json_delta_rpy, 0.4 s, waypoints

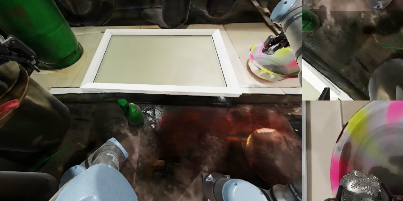R 714 -615 263, 18 0 -98, 0 -100 0, 51. L 282 419 482, 0 1 -100, -72 70 1, 88. Camera 74 0 754, 49 7 -87, 7 -100 -4

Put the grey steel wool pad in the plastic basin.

{"right": {"position": {"x": 7.1, "y": -99.1, "z": -75.5}, "rotation": {"roll": -0.1, "pitch": 0.0, "yaw": 0.0}, "grip": 0.12}, "left": {"position": {"x": -0.1, "y": 0.1, "z": 0.1}}}
